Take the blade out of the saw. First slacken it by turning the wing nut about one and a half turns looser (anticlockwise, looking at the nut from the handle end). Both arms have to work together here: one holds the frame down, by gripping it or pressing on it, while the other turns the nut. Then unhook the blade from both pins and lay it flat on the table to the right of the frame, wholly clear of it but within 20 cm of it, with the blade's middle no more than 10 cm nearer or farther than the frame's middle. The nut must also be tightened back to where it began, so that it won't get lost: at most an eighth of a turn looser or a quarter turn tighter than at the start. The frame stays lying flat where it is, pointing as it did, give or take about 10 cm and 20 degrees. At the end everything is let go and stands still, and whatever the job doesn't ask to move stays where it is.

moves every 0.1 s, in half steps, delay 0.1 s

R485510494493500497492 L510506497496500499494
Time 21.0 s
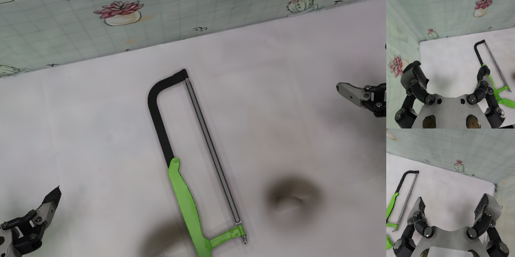C580 R572648301458559569586500552121e630641193 L438641253497555584600497506120e480635138

R472520489487500495492 L517512496493500495494
R453528484479498494480 L528518494492500493487
R442536479473498492484 L533520493490500492490
R454520486483498495490 L526516495491502494494
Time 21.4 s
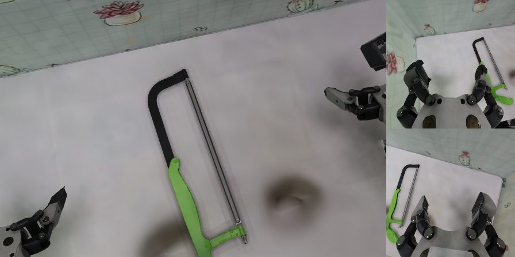C580 R566653298462569561586502551103e626641198 L441644251499559581600494506109e480635138

R454520486483498495481 L530516495491502494486
R449534482475500492482 L537522493488500491487
R446528483479498494489e474496546 L536520495488500491493e487494489
R448526484479498494482e476492551 L540524492487500490485e480492486
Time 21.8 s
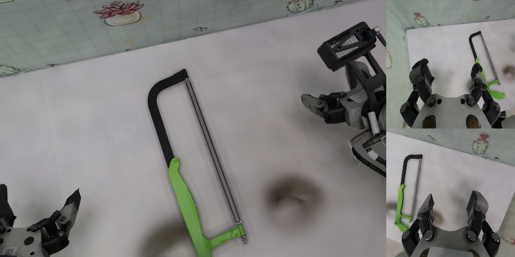C580 R556659294465580549586506551081e618641206 L447648250502565576599489507094e481635138

R445534481474498490484 L544530487484502492486
R455524484480498492490 L536524490488502491491
R464518488479496488486e569424647 L540524492487502490485
R461522485472498485487 L552532488483500489486e476490491
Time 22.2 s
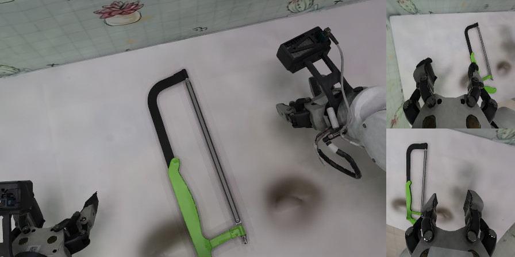C580 R545665289468589533586513550062e618636221 L455653247507572569598483508077e479634137

R475514499475496477483 L557534490482500486478e466488489
R469506492471496480489e477402613 L555538485479502488485
R480496501472496478488 L557538486479502488478
R486490503474496479493 L558536488482502486485e476492501
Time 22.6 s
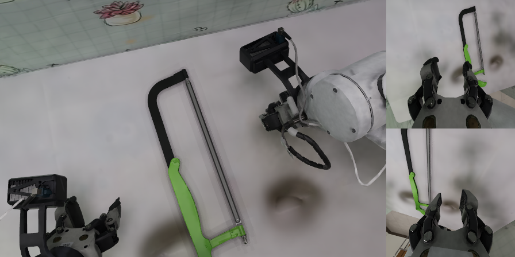C580 R539668284479597510586514549042e620618246 L466660245514580558596475511051e475633136

R490482503474496479492 L558538488482502486479e466488500
R496478500472496478495 L553542484478502489486
R502470505475496477500 L560542485479502488481
R506466507475496477500 L561540487482502486487e481494510
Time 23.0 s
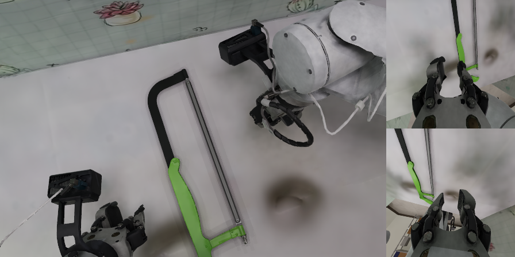C580 R536665281493599486586513549033e610598259 L478668241522586546594468514025e472632138

R512462509475494477500 L559540487482500486485e473490509
R518458509477496476500 L552544484482502491491
R522464494480498475500 L557544486485502490488
R526470478480498473500 L559544487485500490493e491498512
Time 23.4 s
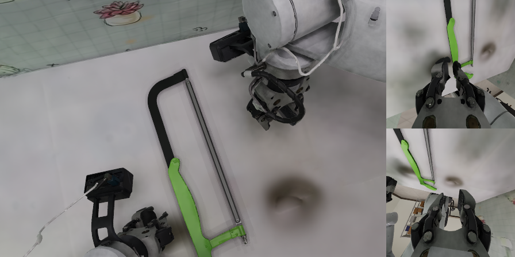C580 R537658278508593463586513549033e595577262 L490676238530589535591462518003e470632140

R521498463496500483500 L547536489488500493500e477492510
R519518458512504492500e507442498 L530532490493502497500
R510524435509504499500e528454505 L526528493494502498500
R513514460505502498500 L519518495e481492505
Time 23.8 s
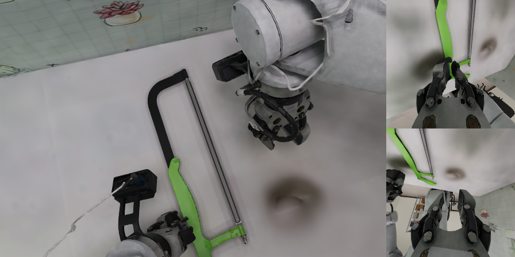C580 R539658269514591461588507547033e588564260 L498683236535589528589459521000e469631142

R505520459509502506500 L517514496497500497500e474488507
R497532452520506510500 L510516495
R500536435517506511500 L517520494494500498500
R500536435517506511500 L517516496
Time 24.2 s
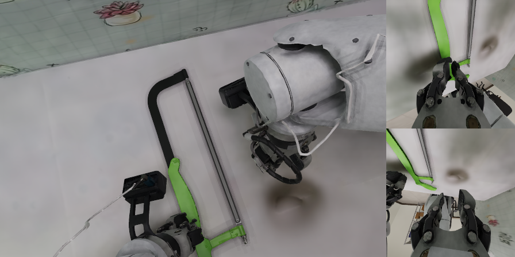C580 R540664260509595471589505545033e595562262 L502687235536589526588458522000e466630142

R500540435519506512500 L516512498e484492509
R499538437515504512500 L511510498498500499500e476488508
R499538437515506512500e516524504 L501508496
R499540437519508512500e507528503
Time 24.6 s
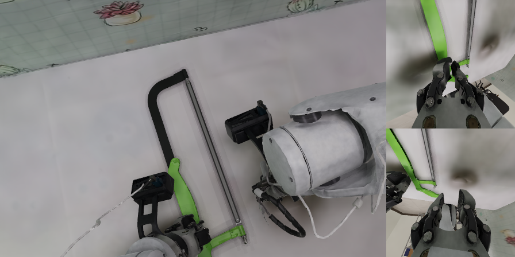C580 R539672250499599485591507540033e603567264 L505689235537589525587457523000e464630144

R507538443519504507500
R504534446512504507500 Le483490504
R500528455508504507500 Le479488505
R500522461507502505500e482508497 L496500500
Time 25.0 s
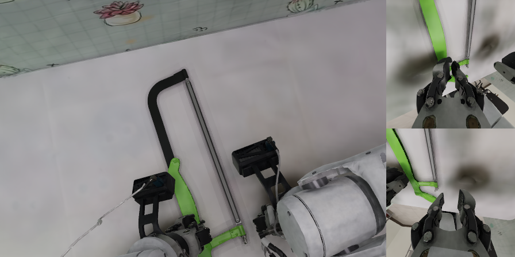C580 R539680240492600499592508537033e604574264 L505689235537589525587457523000e463629144

R501518470507502505500e471490497
R503514482507500503500
R506508491
R503508488502500501500e474480496 Le481490503
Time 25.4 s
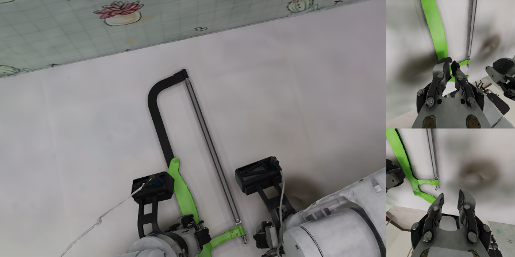C580 R539683235489599504593509536033e601575264 L505689235537590524588457523000e462628145

R501510487504502501500e464474494 Le481488503
R503508493508500501500
R502510490506500502500
R502510484504502501500e471488493
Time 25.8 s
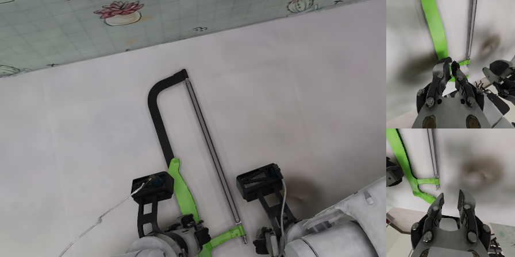C580 R539685233486599508593510535033e596573263 L505689235537590524588458523000e460627145

R505508487e467478491
R504502501
R502500505
hold
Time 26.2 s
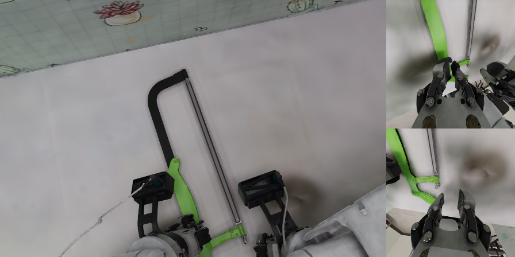C580 R539686232486599509593510535033e592571262 L505689235537590524588457523000e460627145

hold
R498504499 L500518500
R494506498 L499532502
R495504496 L503526499
R494506493e477488493 L505518498
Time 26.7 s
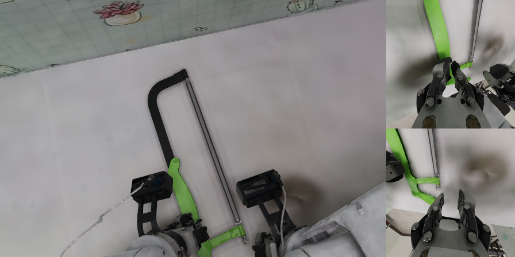C580 R538686232487599509593509535033e591571262 L504692235537590525588458523000e460627145

R491508494e471488491 L504518500
R491510501 L502520494
R492510499 L501516492
R495508496 L501510492
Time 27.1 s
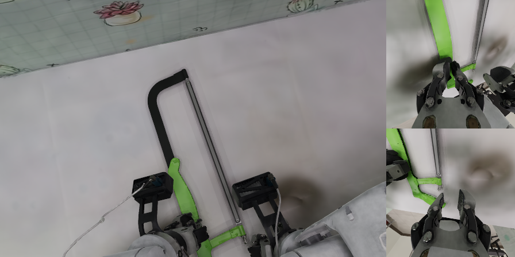C580 R537687231486599509593510535033e587570260 L504695235537589525588457523000e461628145

R496506494 L501514487
R493508495e483496493 L498518484
R493508495e481496493 L497522481
R496504500 L496524477
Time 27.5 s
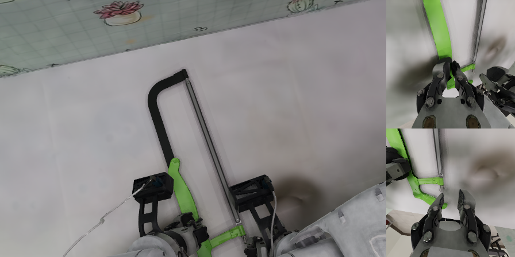C580 R535689230486599509593510535033e585571260 L505695236538589527587456521000e461628144

L495524479
L495524479494500500500
L495522479494500500500
L495522479493498502500
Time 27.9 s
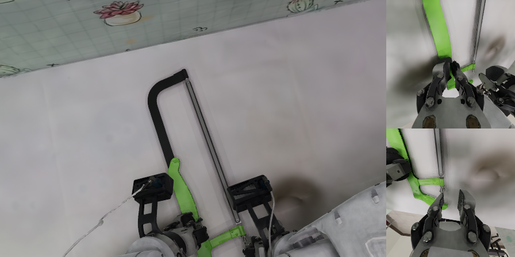C580 R535689230487599509593510535033e584570259 L505695236539588527587455521000e461628144

L495524479493498502500
L495524479493498502500
L495522479493500502500
L495522479493500502500
R502510501 L495524479493500502500
R506518502 L495524479493500502500
R503520499 L495522479492498503500
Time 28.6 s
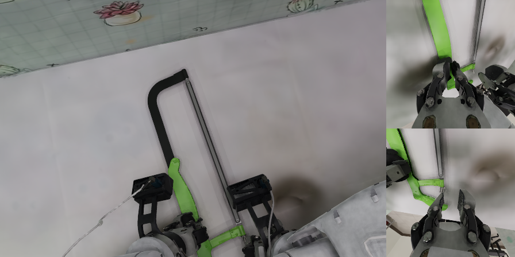C580 R535690230486599509593510535033e584571259 L505695236539588528587455521000e461628144

R497516497 L495522479492498503500
R489506496 L495524479493500502500
R486500497 L495524479493500502500
R485502494 L495522479493500502500
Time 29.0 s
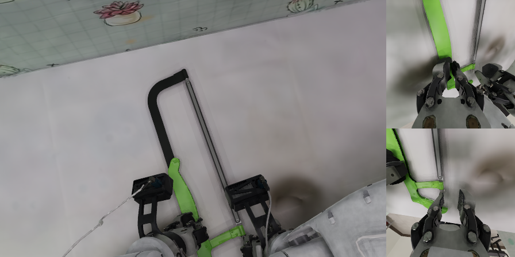C580 R534693230487599509593509535033e583573259 L505695236539588528587455521000e461628144

R484504492 L495522479493500502500
R488510491 L495524479493500502500
R491514494 L495524479493500502500
R498518495 L495522479493498502500
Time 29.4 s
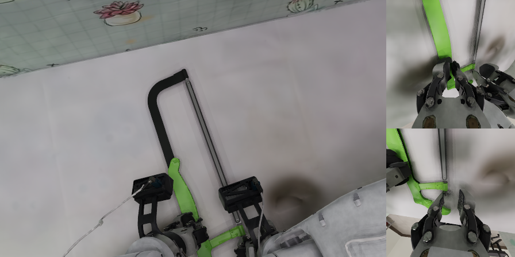C580 R532694230487599509593509535033e581574258 L505695236539588528587455521000e461628144

R504520495 L495522479493498502500
R501498496 L495524479493498502500
R497476497 L495524479493500502500
R499466502 L495522479492500503500
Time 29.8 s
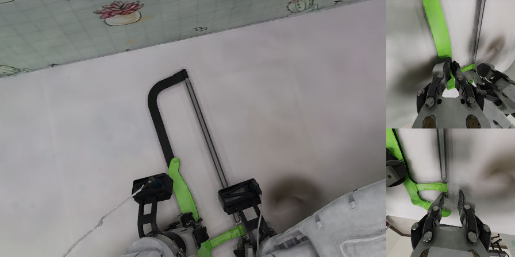C580 R532695229487599509593509535033e581575257 L505695236539588528587455521000e461628144

R509468506 L495522479492500503500
R523482511 L495524479493500502500
R532494512 L495524479493498502500
R528516511 L495522479493498502500
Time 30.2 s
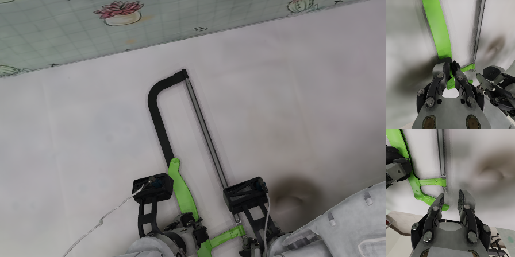C580 R534690230487599509593510535033e583572259 L505695236539588527587455521000e461628144

R519532507 L495522479493498502500
R500520500 L495524479493500502500
R485502494 L495524479493500502500
R477492493 L495522479493498502500
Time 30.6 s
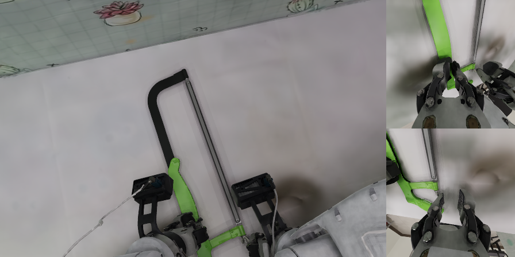C580 R537694231487599509593509535033e584573259 L505695236539588528587455521000e461628144

R477490493 L495522479493498502500
R478496491 L495524479492498503500
R480502492 L495524479492500503500
R488510493 L495522479493500502500
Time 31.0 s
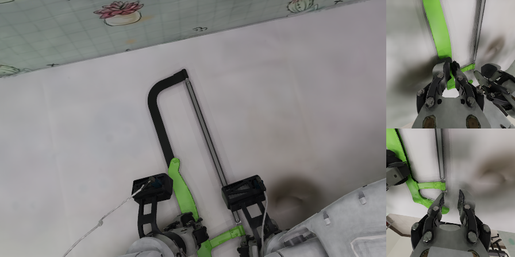C580 R533693230487599509593509535032e582573258 L505695236539588528587455521000e461628144

R494514493 L495522479493500502500
R498518495 L495524479493500502500
R504518495 L495524479493500502500
R501498496 L495522479493500502500
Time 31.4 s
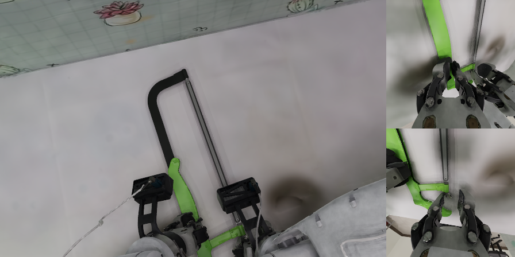C580 R531695229486599509593510535032e581575257 L505695236539588528587455521000e461628144

R497478497 L495522479493500502500
R500468500 L495524479493500502500
R509466506 L495524479493498502500
R523480511 L495522479493498502500
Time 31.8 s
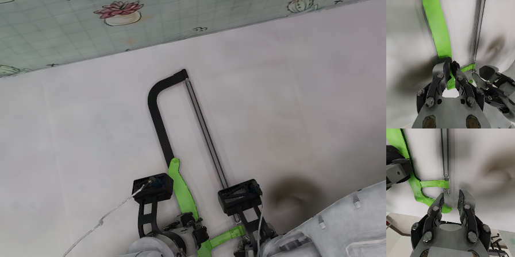C580 R532692228487599509593509535032e581574258 L505695236539588528587455521000e461628144

R531494514 L495522479493498502500
R528516511 L495524479492500503500
R519532507 L495524479492500503500
R500520500 L495522479493500502500
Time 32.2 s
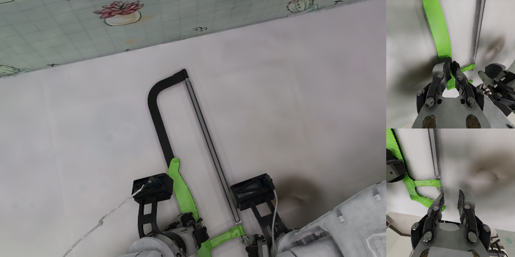C580 R537692231486599509593510535032e585572259 L505695236539588528587455521000e461628144

R485502494 L495522479493498502500
R477492493 L495524479493498502500
R477490493 L495524479493498502500
R478496491 L495522479493500502500
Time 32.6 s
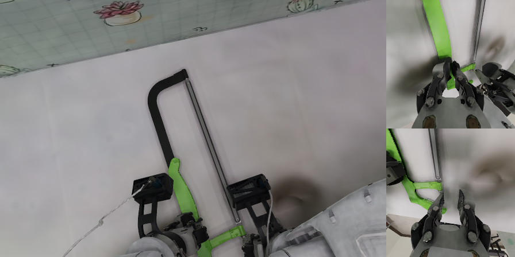C580 R535693231487599509593509535032e583573259 L505695236539588528587455521000e461628144

R480502492 L495522479493500502500
R488510493 L495524479493500502500
R494514493 L495524479493500502500
R498518493 L495522479493498502500
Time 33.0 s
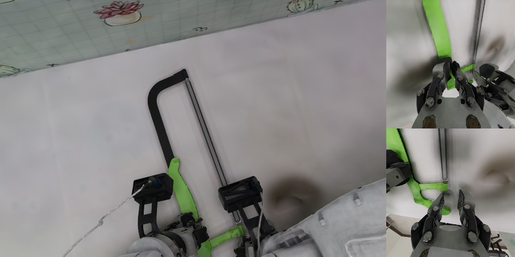C580 R532694230487599509593509535032e581574258 L505695236539588528587455521000e461628144

R504520495 L495522479493498502500
R501498496 L495524479492498503500
R497476497 L495524479492500503500
R499466502 L495522479493500502500
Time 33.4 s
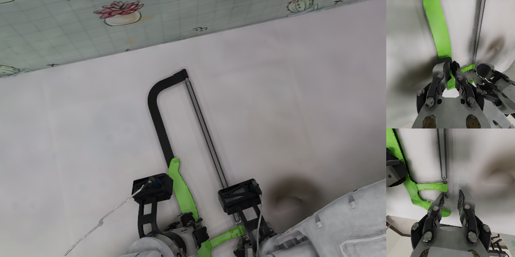C580 R532695228487599509593509535032e581576257 L505695236539588528587455521000e461628144

R508468507 L495522479493500502500
R523482511 L495524479493500502500
R532494512 L495524479493500502500
R528516511 L495522479493500502500
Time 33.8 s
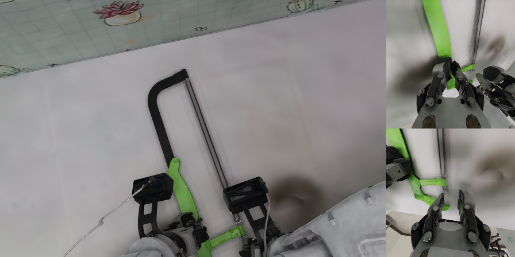C580 R534690229487599509593510535032e583572259 L505695236539588528587455521000e461628144

R518530509 L495522479493500502500
R500520500 L495524479493500502500
R485502494 L495524479493498502500
R478494491 L494522478493498502500
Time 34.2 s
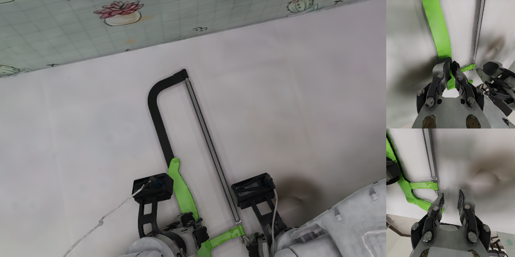C580 R537694231487599509593509535032e584573259 L505695236539588528587455521000e461628144

R478494489 L495522479493498502500
R486496492 L495524479492500503500
R497492497 L495524479492500503500
R504488500 L495522479493500502500
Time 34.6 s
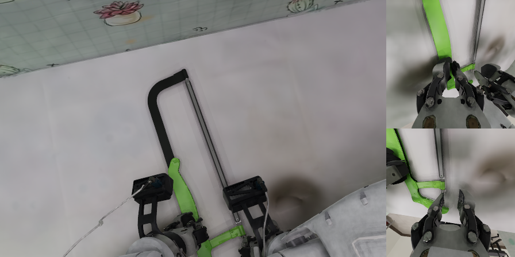C580 R534693230487599509593509535032e583573258 L505695236539588528587455521000e461628144

R506482502 L494522478493498502500
R505478504 L495524479493498502500
R503484503 L495524479493500502500
R499494502 L494522478492500503500
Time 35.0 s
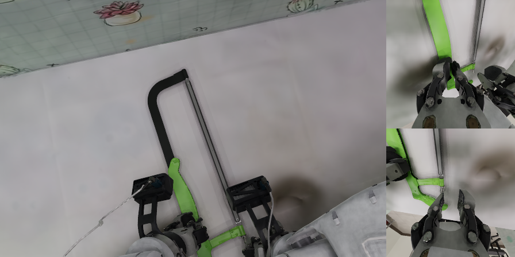C580 R535690230487599509593509535032e584571259 L505695236539588528587455521000e461628144

L494522478492500503500
L495524479493500502500
L495524479493500502500
L494522478493498502500
L494522478493498502500
L495524479492500503500
L495524479492500503500
L494522478492500503500
L494522478493498502500
L495524479493498502500
R490496520503500499500 L495524479493500502500
R480494540506500500500 L494522478492500503500
R467490558512500503500 L494522478492500503500
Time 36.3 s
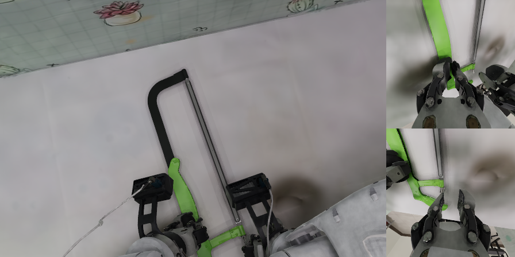C580 R534689232487599510593509535032e584570259 L505695236539588528587455521000e461628144

R464490563512500503500 L495524479493498502500
R463490561510500502500 L495524479493498502500
R465496562510500502500 L494522478493500502500
R464500563512500503500 L494522478492500503500
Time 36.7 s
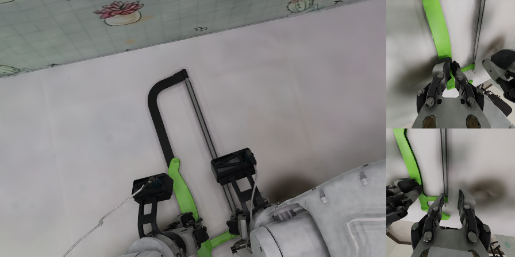C580 R527688244486598517593507535032e582569258 L505695236539588528587455521000e461628144

R466504566513502501500 L495524479492500503500
R480504541508500501500 L495524479493498502500
R482508534506500500500 L494522478493498502500
R482512534506500500500e478502489 L494522478493500502500
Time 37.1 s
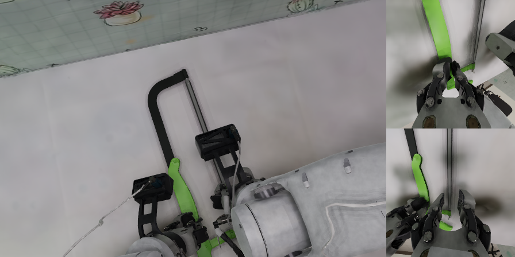C580 R521688255485596524593506535032e579569257 L505695236539588528587455521000e461628144

R482510536506500500500e478502489 L495524479492500503500
R486508529504500500500 L495524479492500503500
R487506527506500500500 L494522478492498503500
R495506513 L494522478493498502500
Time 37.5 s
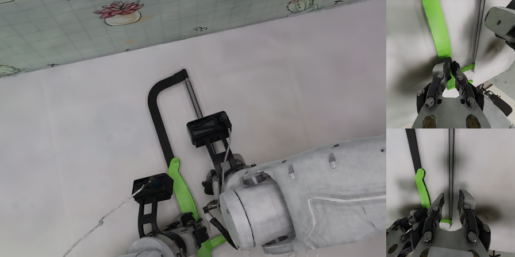C580 R517689262484595528594505535032e576570255 L505695236539588528587455521000e461628144

R497506507 L495524479493500502500
R496506511 L495524479493500502500
R493506512502500501500 L495522479493500502500
R493504512 L495522479493500502500
